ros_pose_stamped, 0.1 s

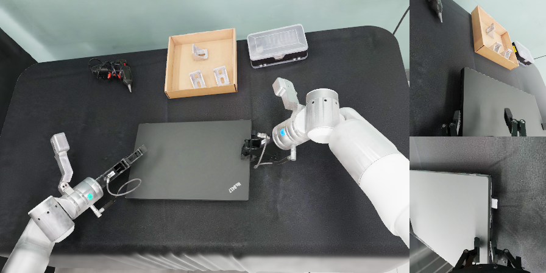R 482 -137 49, 5 62 -78, -6 -78 -62, 16. L 494 151 64, 76 -46 -45, -3 -72 69, 70. Camera 136 -222 873, 43 21 -88, 4 -98 -21
right_pose: {position: {x: 0.4818, y: -0.1375, z: 0.0489}, orientation: {x: -0.943, y: 0.036, z: -0.016, w: 0.331}}
right_gripper: {position: 0.0161}
left_pose: {position: {x: 0.4936, y: 0.1512, z: 0.0639}, orientation: {x: 0.839, y: 0.147, z: 0.396, w: 0.344}}
left_gripper: {position: 0.0698}

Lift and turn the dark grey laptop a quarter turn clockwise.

right_pose: {position: {x: 0.4560, y: -0.1328, z: 0.0535}, orientation: {x: -0.936, y: 0.084, z: -0.033, w: 0.341}}
right_gripper: {position: 0.0095}
left_pose: {position: {x: 0.5009, y: 0.1369, z: 0.0697}, orientation: {x: 0.842, y: 0.095, z: 0.375, w: 0.376}}
